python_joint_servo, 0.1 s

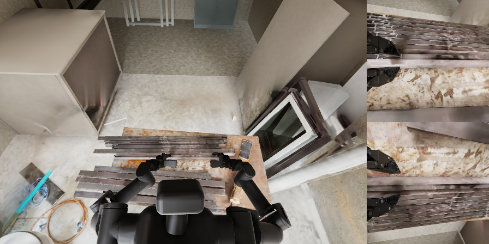R joints -9 -47 23 -101 28 9 46, 518 -235 57, 53 36 -77, 82 3 57, 43. L joints -19 32 -46 -108 -41 37 -45, 504 87 44, 57 -33 -76, -81 -3 -59, 24. Camera -85 -14 1231, 62 1 -79, 3 -100 2
right.servo_j([-0.152, -0.816, 0.396, -1.761, 0.482, 0.151, 0.806])
right.gripper.move(0.043)
left.servo_j([-0.327, 0.566, -0.795, -1.889, -0.717, 0.649, -0.785])
left.gripper.move(0.024)

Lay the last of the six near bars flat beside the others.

right.gripper.move(0.044)
left.servo_j([-0.308, 0.575, -0.801, -1.906, -0.719, 0.663, -0.795])
